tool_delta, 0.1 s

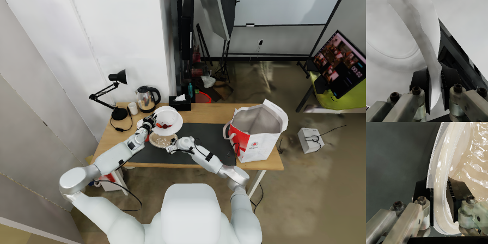R -114 1118 767, -38 76 53, -43 -65 62, 11. L -210 873 859, 26 14 96, -75 -59 29, 9. Camera 1161, -2 75 67, 100 2 0

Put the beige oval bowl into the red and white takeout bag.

R492501491500500500489 L500500500500500500491
